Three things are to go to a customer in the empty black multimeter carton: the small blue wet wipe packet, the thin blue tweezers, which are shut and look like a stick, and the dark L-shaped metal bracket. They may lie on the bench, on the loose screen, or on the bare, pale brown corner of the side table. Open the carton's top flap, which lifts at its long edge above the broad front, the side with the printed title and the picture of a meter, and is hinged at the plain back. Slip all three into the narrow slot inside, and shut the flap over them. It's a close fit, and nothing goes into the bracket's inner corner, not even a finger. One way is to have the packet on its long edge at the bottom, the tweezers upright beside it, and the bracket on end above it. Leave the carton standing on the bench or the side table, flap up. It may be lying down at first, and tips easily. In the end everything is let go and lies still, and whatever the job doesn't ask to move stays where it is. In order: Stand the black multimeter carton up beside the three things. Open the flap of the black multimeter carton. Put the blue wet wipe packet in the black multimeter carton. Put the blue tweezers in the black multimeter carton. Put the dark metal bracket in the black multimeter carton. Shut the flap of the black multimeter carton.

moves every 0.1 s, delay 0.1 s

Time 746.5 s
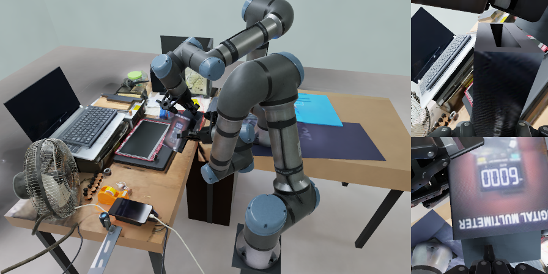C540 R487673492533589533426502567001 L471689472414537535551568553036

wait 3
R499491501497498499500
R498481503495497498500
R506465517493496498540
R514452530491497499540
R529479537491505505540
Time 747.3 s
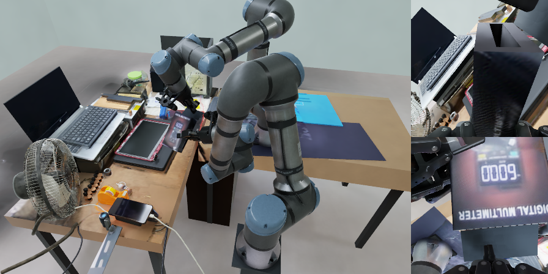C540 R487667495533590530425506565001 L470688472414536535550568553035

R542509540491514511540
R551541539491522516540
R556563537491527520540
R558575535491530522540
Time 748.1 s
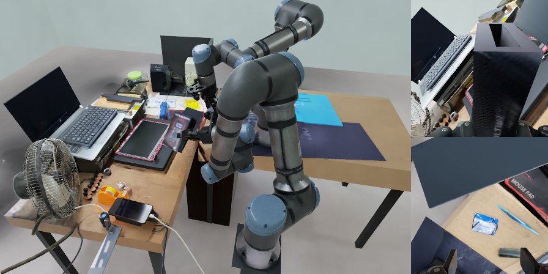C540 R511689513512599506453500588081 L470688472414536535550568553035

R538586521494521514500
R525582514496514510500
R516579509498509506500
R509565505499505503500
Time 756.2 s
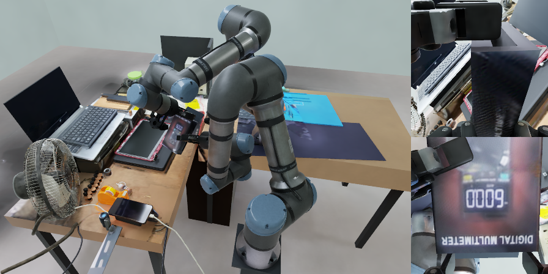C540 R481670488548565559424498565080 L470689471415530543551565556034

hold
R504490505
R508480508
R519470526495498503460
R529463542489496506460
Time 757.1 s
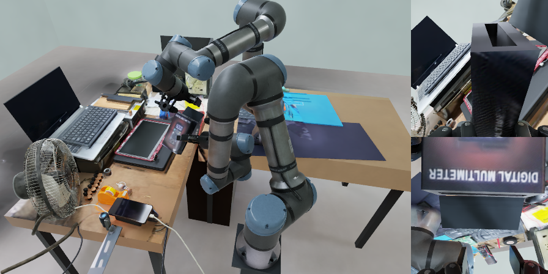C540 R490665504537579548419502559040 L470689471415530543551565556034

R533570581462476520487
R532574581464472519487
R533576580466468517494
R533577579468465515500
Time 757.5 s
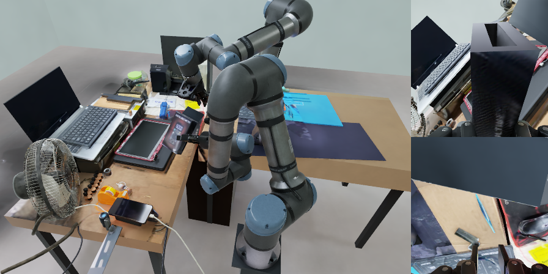C540 R497682524516596524408505540027 L470689471415530543551565556034

R529579570473468513500
R526581560478471511500
R519581543485479508500
R513580528491486505500
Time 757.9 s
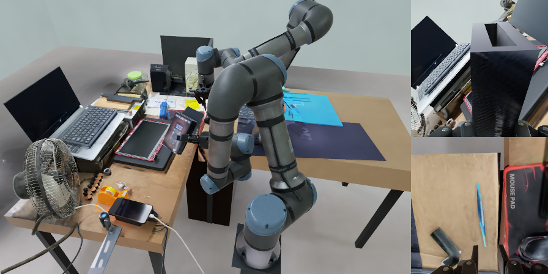C540 R503702540503600504401502514026 L470689471415530543551565556034

R509568516495492503500
R505556508497496501500
R503538504
R502523502
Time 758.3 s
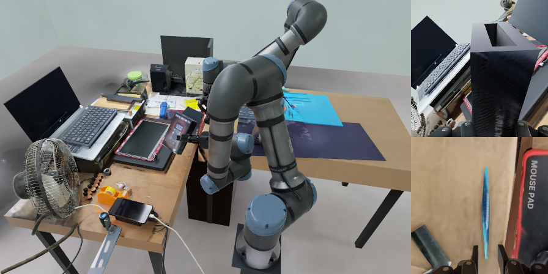C540 R505718544501600500400501507026 L470689471415530543551565556034

R501512501
R501506501
R500503501
hold
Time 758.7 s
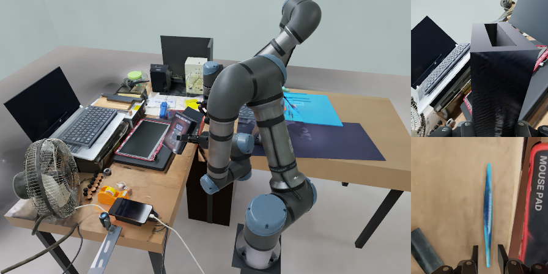C540 R505721544501600500400501507026 L470689471415530543551565556034

hold
hold
hold
hold
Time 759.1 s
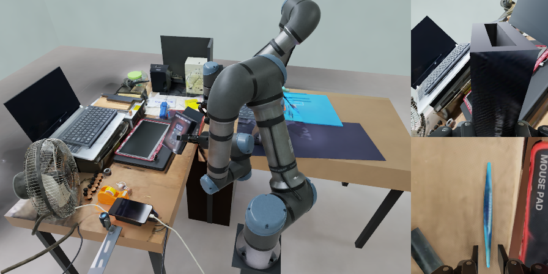C540 R505721544501600500400501507026 L470689471415530543551565556034

R500502500
R500506499
R499510499501499501500
R499514499
R499513499
R500511499
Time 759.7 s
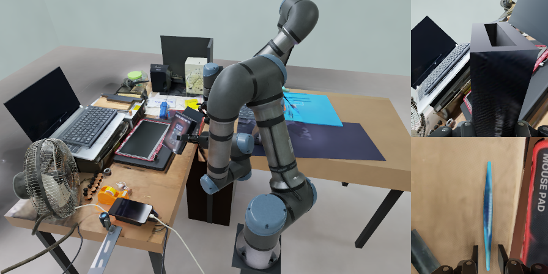C540 R505723544500600500400500506026 L470689471415530543551565556034

R500508499
R500506500
R500504500
R500502500
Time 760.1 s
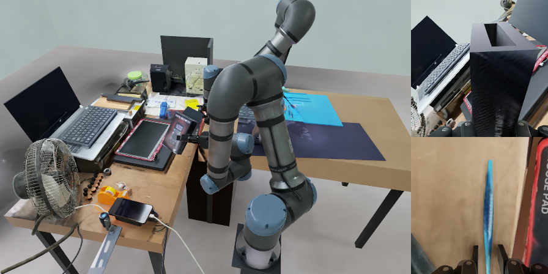C540 R505725544500600500400500506026 L470689471415530543551565556034

R500501500500500500474
R500500499500500500474
R500500499500500500474
hold
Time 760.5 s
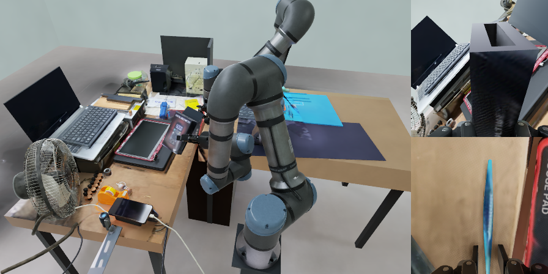C540 R505725544499600500400499506015 L470689471415530543551565556034

R501501499500500499485
R500498500500500500493
R499498499500500500493
R499498499500500500493
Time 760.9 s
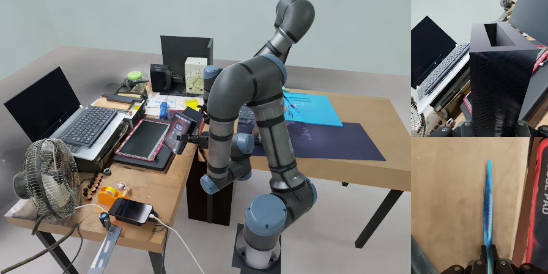C540 R505725544500600500400500506008 L470689471415530543551565556034

R499498500
R499498500
R499498500
hold
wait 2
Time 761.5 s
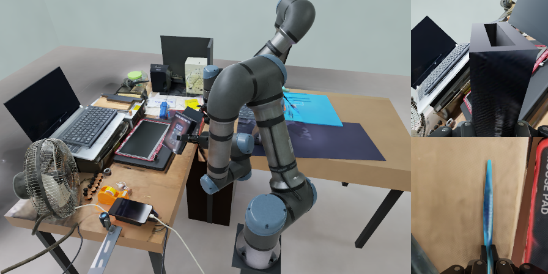C540 R505725544500600500400500506008 L470689471415530543551565556034

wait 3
R500489500 L500500500497501501490
R500478500 L500499500495503501490
R502451496503503499493 L500499500495503501490
R504428492506505497493 L500499500497502501490
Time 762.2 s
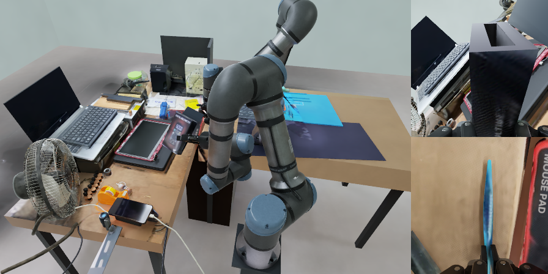C540 R505721544500600500400500506008 L470690471415530543552567554034

R509410484513510494493
R514399476519515492493
R518393470524519490493
R521391467527521489493
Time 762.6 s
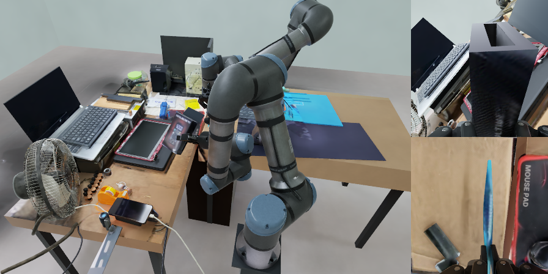C540 R506700539506599511401504516008 L470690471416531544552568552034

R520390462530523488493
R518391458532525487493
R513393451535526486493
R509396445536527485493
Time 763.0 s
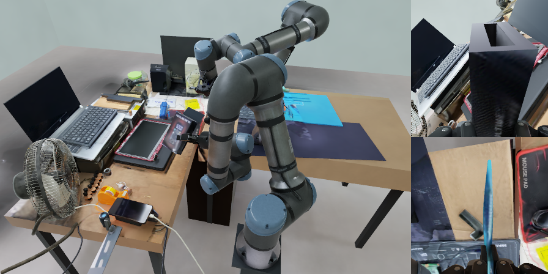C540 R511674530521592533407508537008 L470689471416530544552568552034

R503400438537528485493
R499403432537528485493
R481421426530522488493
R465438422523517491493
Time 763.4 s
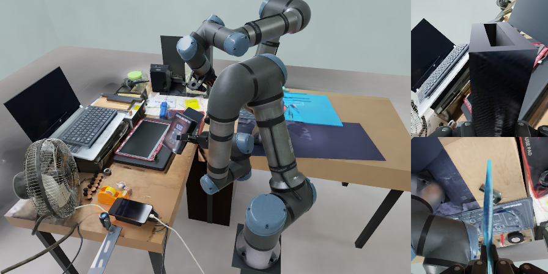C540 R511650515542575551419505559008 L470689471415530544552568553034

R460475432515510495493
R460507442508506497493
R469524458504503498493
R477532471
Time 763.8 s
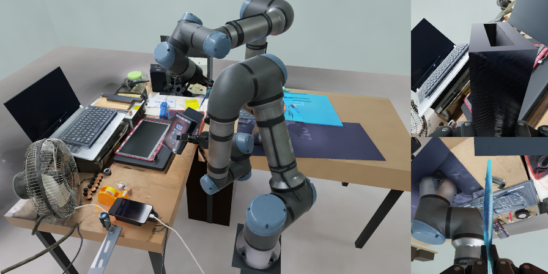C540 R503644499549567556425500566008 L470689470415530544552568553034

R486525482
R492517490
R496510495
R498506497
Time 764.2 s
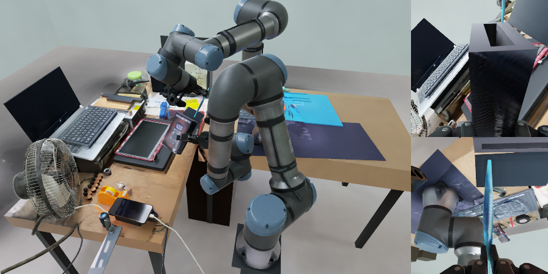C540 R499650495550567555425501566008 L470689470415530544552568553034

R499504498
R500502499
hold
hold
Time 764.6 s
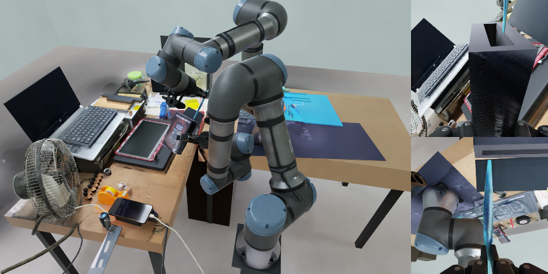C540 R499651494550567556425501566008 L470689470415530544552568553034

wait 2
R499500500
R497500499501500500493
R495503497
R493506495502500500493
R488514490
R485521485
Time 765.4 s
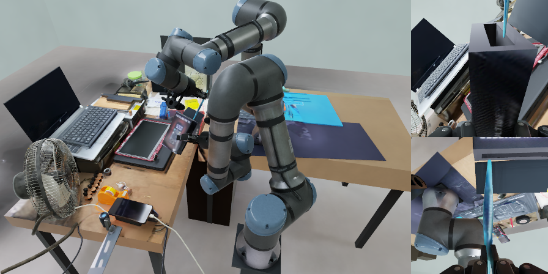C540 R498652493550566556425500566008 L470689470415530544552568552034

R481529480
R478534477
R477537475
R476539474
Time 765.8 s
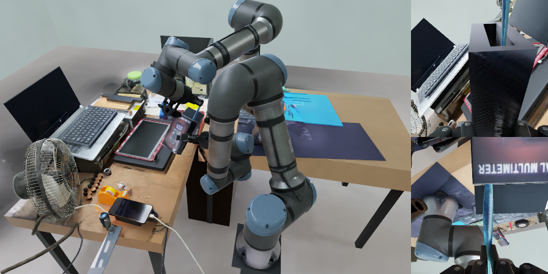C540 R494659489550565557425499566008 L470689470415530544552568552034

R479534478
R483528481
R487520486
R491514490
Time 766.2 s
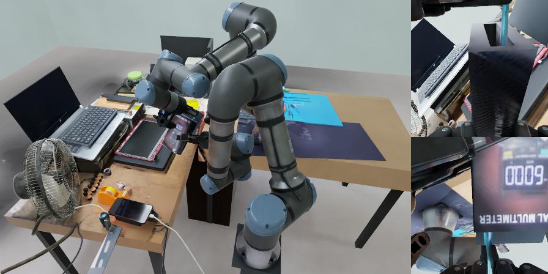C540 R489667484550565557425499566008 L470689471415530544552568552034

R494509493500500500516
R496505496500500500516
R497503497500500500516
R498501498500500500516
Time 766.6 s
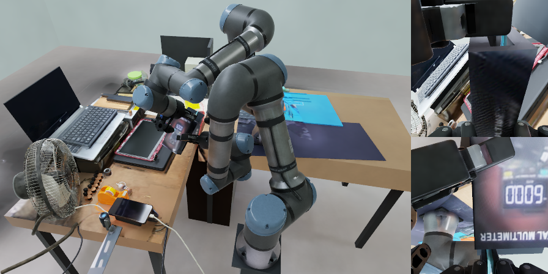C540 R488669482550565557425499566014 L470689471415530544552568552034

R499500499500500500510
hold
hold
hold
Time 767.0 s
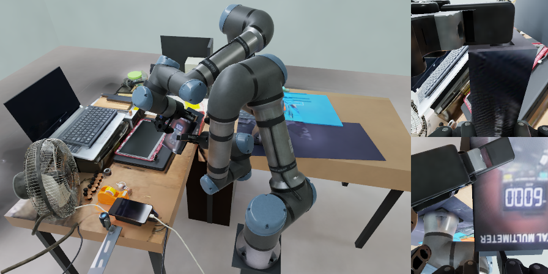C540 R488669482550565557425499566024 L470689471415530544552568552034

hold
R500492506
R499483511
R506475532495494501540
R513469551491488502540
R526484568483478503540
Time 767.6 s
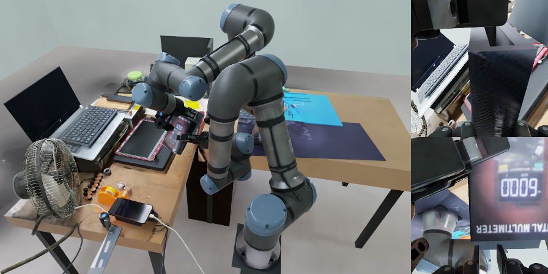C540 R488665486549566557424501565024 L470689471415530544552568552034

R538500579477470503540
R545517584472464504540
R550529587469460504527
R551539587468459504513
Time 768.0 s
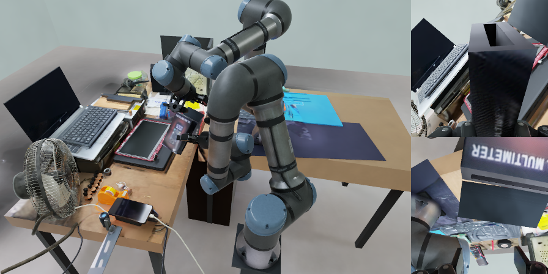C540 R497665505533579552410510542064 L470689471415530544552568552034

R551546586468458504513
R549553583468458505505
R548558580468458505500
R544561575470460505500
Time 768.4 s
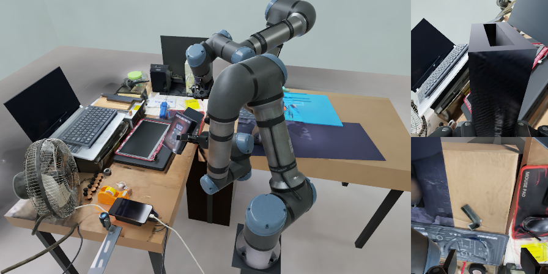C540 R508675526515592536401514505077 L470689471415530544552568553034

R542562570471462505500
R538562564474465505500
R536562560475467505500
R531566551479472504500
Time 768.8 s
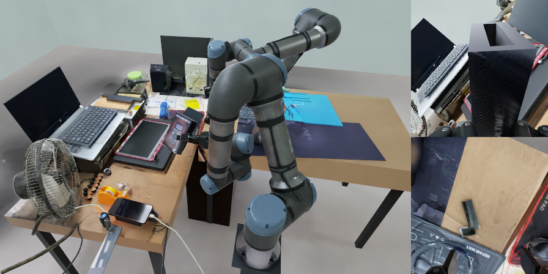C540 R518690543505599516404509472077 L470689471415530544552568552034

R526571543482476504500
R519573530488483503500
R514575520492489502500
R509564511496494501500
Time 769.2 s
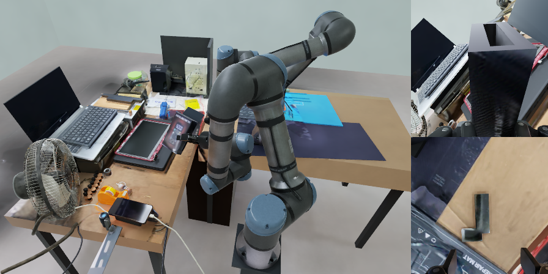C540 R523707553500600502411501454077 L470689471415530544552568552034

R507553506498497501500
R505535503
R503522501
R502512501
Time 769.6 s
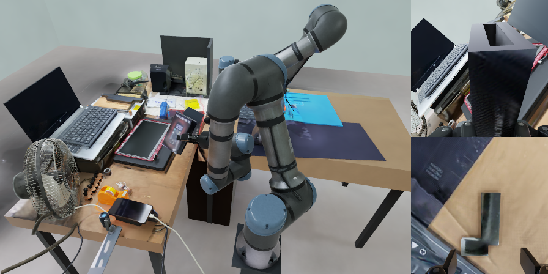C540 R524719554500600500412500452077 L470689471415530544552568553034

R502506500
R502503500
R502502500
hold
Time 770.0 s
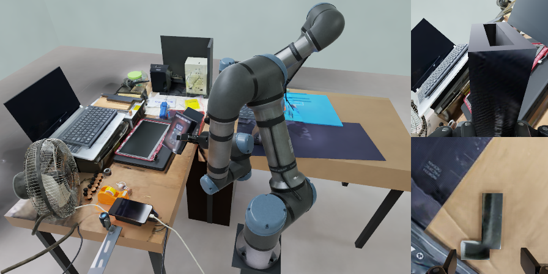C540 R524720554500600500413500452077 L470689471415530544552568553034

hold
hold
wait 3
R503502499500501499490
R506505498500502499490
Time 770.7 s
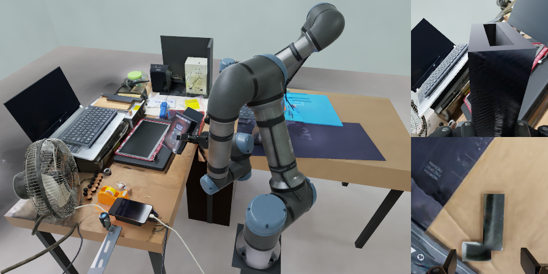C540 R524720554500600500412500452077 L470689471415530544552568553034

R506511498500502499490
R505517498
R503516499
R502514499
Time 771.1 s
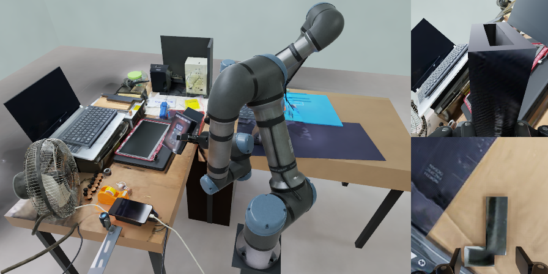C540 R526723554500600500412500453067 L470689471415530544552568553034

R501509500
R501505500
R500503499500500500478
R500502499500500500478
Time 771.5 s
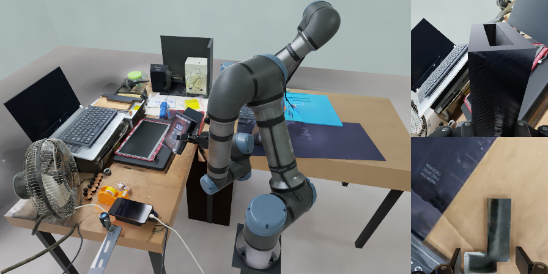C540 R526725554500600500412500453067 L470689471415530544552568553034

R500501499500500500478
hold
R500500500500500500489
R500500500500500500491
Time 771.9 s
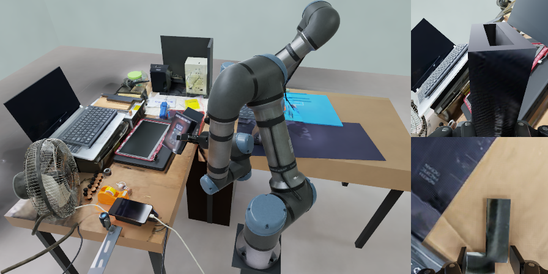C540 R526725553500600500412500453054 L470689471415530544552568553034

R501500500500500500491
R501500500500500500491
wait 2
R500490500 L500499500499501501490
R500480500 L499499501498501502490
R496455495503504499490
R491434490506509499490
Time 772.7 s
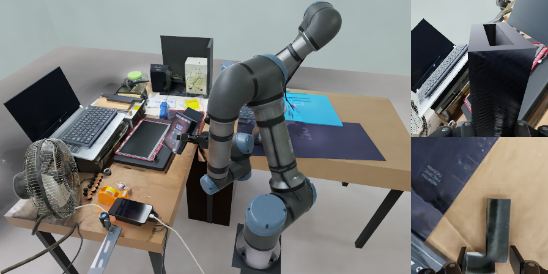C540 R526723553500600500412501453054 L470689471415530544551569552034

R485426481512516498490
R481424473517523498490
R476425465522528498490
R473426460526532497490
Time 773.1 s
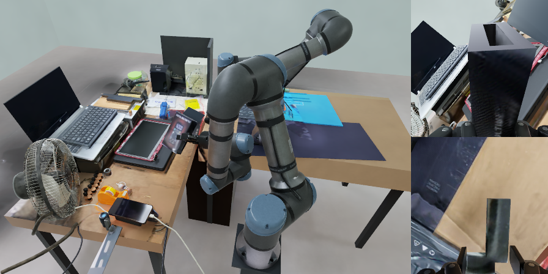C540 R522706548504599511406507467054 L470689471415530544551570551034

R469422455530536497490
R466418451532540497490
R464415448535542497490
R463412446536544497490
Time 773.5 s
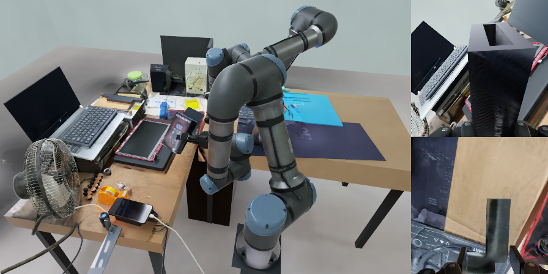C540 R515687537514594532401514500054 L470689471415530544551570551034

R462411444537544496490
R461411443537545496490
R459413441536543496490
R458415439534542496490
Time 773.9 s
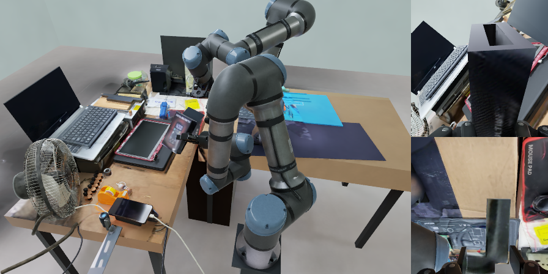C540 R506666524532580550409511541054 L470689471415530544551569551034

R451433435526532497490
R445451431519522498490
R449484440511513498490
R456512449506507499490
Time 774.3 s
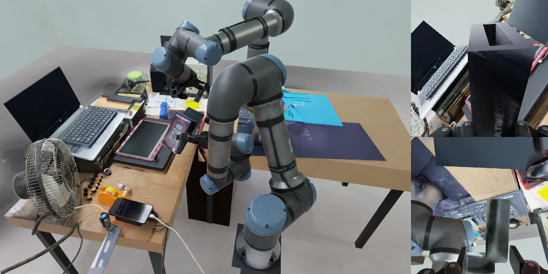C540 R494651508547568556423502564054 L470689471415530544551569551034

R468525464503503499490
R478530475
R486523484
R492515491
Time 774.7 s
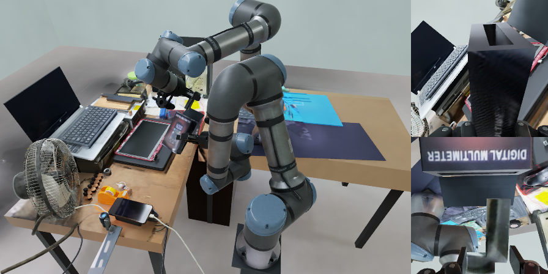C540 R487657499549567556425500566054 L470689471415530544551569551034

R496508495
R499504498
hold
hold
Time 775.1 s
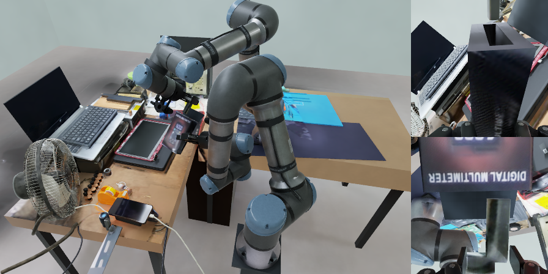C540 R486659498549567556425500566054 L470689471415530544551569551034

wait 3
R499499500
R497499500498499500490
R495502499
R492505497497498500490
R489510493
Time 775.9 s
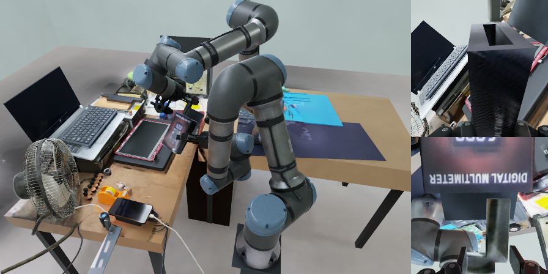C540 R485659498549567556424501565054 L470689471415530544551569551034

R487515490
R485520487
R484523485
R485523484
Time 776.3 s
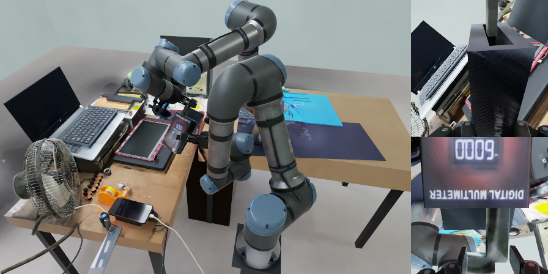C540 R482663495549568555424502565054 L470689471415530544551569551034

R485523484
R488518487
R491514490
R494509493500500500516
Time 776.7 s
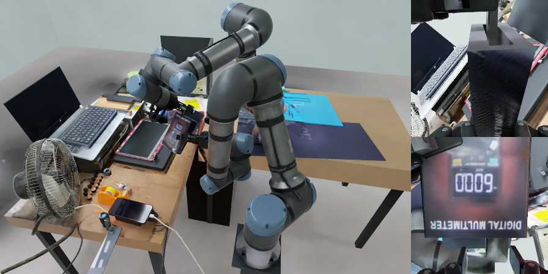C540 R479668492549568555424502564054 L470689471415530544551569551034

R496506495500500500516
R497503497500500500516
R498502498500500500516
R498501498500500500511
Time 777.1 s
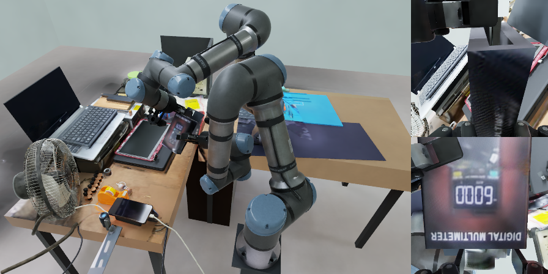C540 R479669491549567555424502564070 L470689471415530544551569551034

hold
hold
hold
hold
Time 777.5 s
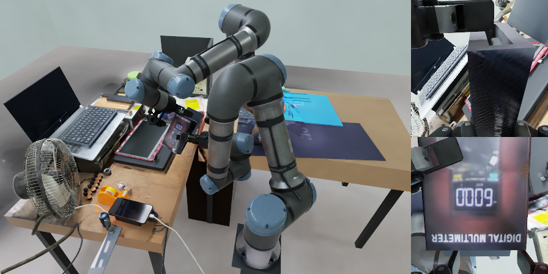C540 R478670491549567555424502564070 L470689471415530544551569551034

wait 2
R503489503 L502501502503500497490
R505479505 L505502504506500495490
R507459506492501508460 L510504510515500487490
R508443506484501516460 L516507515521500481490
R505441502474502525460 L521509521528500474490
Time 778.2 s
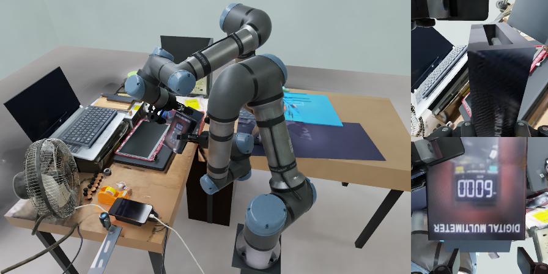C540 R479664491547571553424502565070 L472690472417531547555562556034

R502445498467502532490 L524511524532500470490
R508453504463502536460 L525511525534500469490
R515459510461502538460 L525511525534500468490
R528479525469502530471 L522509521529500473490
